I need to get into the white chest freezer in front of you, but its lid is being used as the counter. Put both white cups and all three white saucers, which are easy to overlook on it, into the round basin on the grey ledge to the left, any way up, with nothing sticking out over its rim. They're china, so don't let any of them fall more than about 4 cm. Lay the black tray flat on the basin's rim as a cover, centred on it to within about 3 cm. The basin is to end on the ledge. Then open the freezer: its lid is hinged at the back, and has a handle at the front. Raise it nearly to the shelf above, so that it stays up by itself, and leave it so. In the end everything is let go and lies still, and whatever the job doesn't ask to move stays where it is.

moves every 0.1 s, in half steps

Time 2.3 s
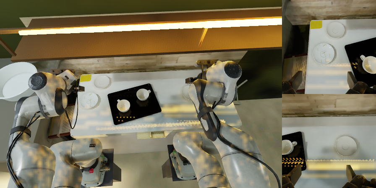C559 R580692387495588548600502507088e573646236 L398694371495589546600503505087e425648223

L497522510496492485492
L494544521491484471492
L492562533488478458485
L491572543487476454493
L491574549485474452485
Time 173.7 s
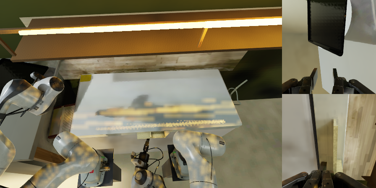C559 R513801332525504597501400504001e549700219 L327687357416552512552585492034e366667231

R502524514494502503500
R502522516494502501500
R502522518494502501500
R504520515494502501500
R505518511494502501500
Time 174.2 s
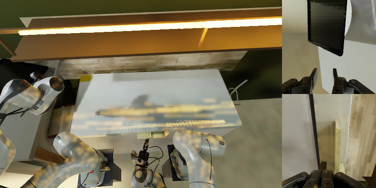C559 R512802335524504597501400504000e548702220 L327687357416552512552585492034e366667231

R506518505494502501500
R506516501492502501500
R506516501492502501500
R504512500494502499500
R504506500
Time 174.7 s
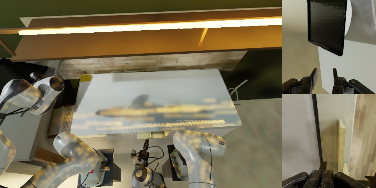C559 R513804335525507597502400506000e548702220 L327687357416552512552585492034e366667231

hold
hold
hold
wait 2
R498494500
R498490500
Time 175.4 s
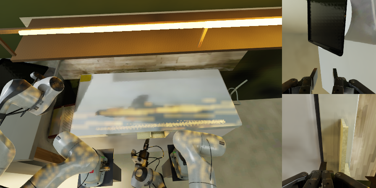C559 R513804335526507596502400507001e548702220 L327687357416552512552585492034e366667231

R498484500
R500482500
R500478498
R502478496502500500500
R503476494
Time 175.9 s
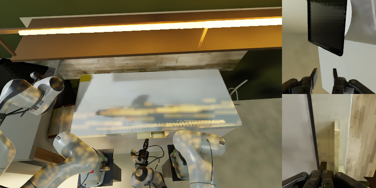C559 R512802336525506597502400506000e549702219 L327687357416552512552585492034e366667231

R505474492502502498500
R507466493
R509456493504504496500
R511444495508506497500
R512432497510506497500
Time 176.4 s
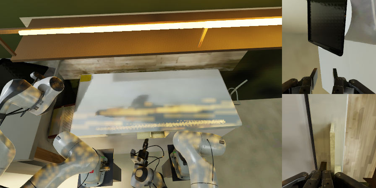C559 R511800336524506597501400505000e551702219 L327687357416552512552585492034e366667231

R512416501515508496500
R512396503519508496500
R513370507523508494500
R513346509527510493500
R513352509527508495500
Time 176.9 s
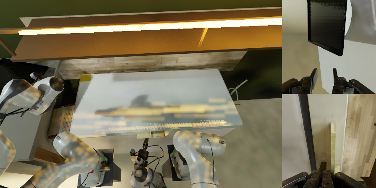C559 R511796336525503597500400503000e552701219 L327687357416552512552585492034e366667231

R512336515529508493500
R511354513525506493500
R510336517531506491500
R510350517529506493500
R510326523533506492500
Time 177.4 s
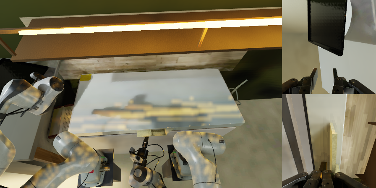C559 R511788337528500596499400500000e554697218 L327687357416552512552585492034e366667231

R510342521531504491500
R510356521529504491500
R509340525533504492500
R509352525531504491500
R508326533535504490500
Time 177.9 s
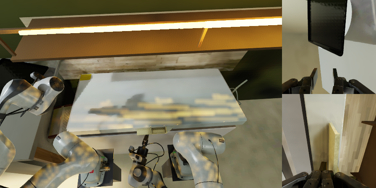C559 R512780338529496596498400496000e555695218 L327687357416552512552585492034e366667231

R509340531531504491500
R509354527529504491500
R508340533531504491500
R509352531531504491500
R508330541533504490500
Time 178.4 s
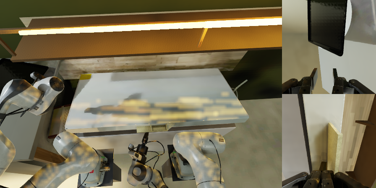C559 R512770340530491595497400492000e557691218 L327687357416552512552585492034e366667231

R508344537531504491500
R508360533529504491500
R508346541529504491500
R508358537529504491500
R507334549531504489500
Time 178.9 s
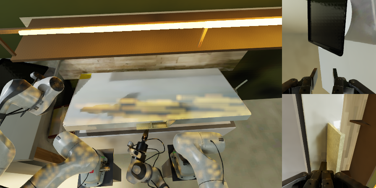C559 R511762342531488594496401489000e558689218 L327687357416552512552585492034e366667231

R507350543529504489500
R506334553529504489500
R507354545527504491500
R506338553527506491500
R507358547527504491500
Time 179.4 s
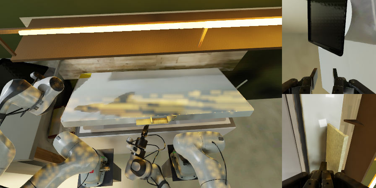C559 R511750346532485593495401486000e560685218 L327687357416552512552585492034e366667231

R506342555527504491500
R507362549525504491500
R506348557525504491500
R505338567523504490500
R506356559521502490500
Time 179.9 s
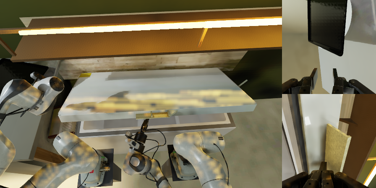C559 R511736352535482592494402483000e560683219 L327687357416552512552585492034e366667231

R505350567519502492500
R504346571517502492500
R505368561517502492500
R505362567515502492500
R504360573515504494500
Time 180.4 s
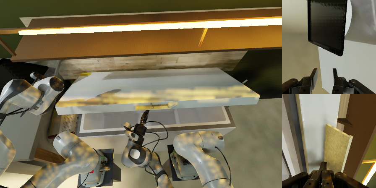C559 R510722360536482592494402483000e561679219 L327687357416552512552585492034e366667231

R503350585511504493500e465486510
R502370573513504493500e467492508
R502370577511504493500
R501370583509506495500
R500362593506508497500
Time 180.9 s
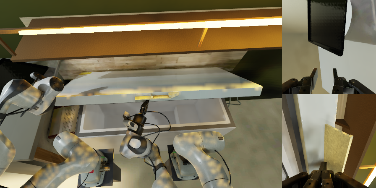C559 R510709368537486592495401487000e559675221 L327687357416552512552585492034e366667231

R501382579509508495500
R501380585508508497500
R498380590506508497500
R497372602502508498500
R499386586504508496500
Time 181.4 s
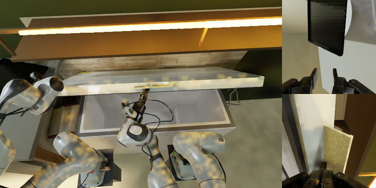C559 R509695381538494592498400495000e551670225 L327687357416552512552585492034e366667231

R498384592504510496500
R497386596502510498500
R496380606498510500500e408442568
R495376618494510501500e410422585
R495396596496510502500
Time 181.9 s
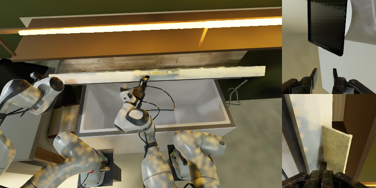C559 R508683394540501592501400501000e541665231 L327687357416552512552585492034e366667231

R495398600494510503500
R496406594494510501500
R496410594494508501500
R495422578498508500500
R497436560502506498500
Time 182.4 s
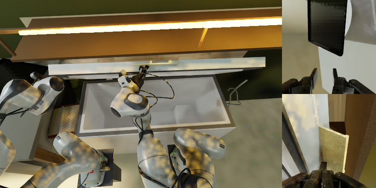C559 R507674405543510590504401509000e535655240 L327687357416552512552585492034e366667231

R499448544506504497500
R500456532507504495500
R501460528507504495500
R501460528507504495500
R503464527506504497500
